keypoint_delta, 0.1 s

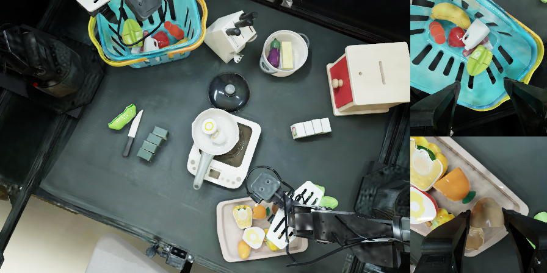R 191 667 -85, -5 100 0, 65 4 76, 37. L -168 523 355, 0 100 0, -67 0 -74, 55. Camera 706, 1 99 15, 100 -1 0

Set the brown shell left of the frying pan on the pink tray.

R506514501502502489522498510 L500500500503500503497500496
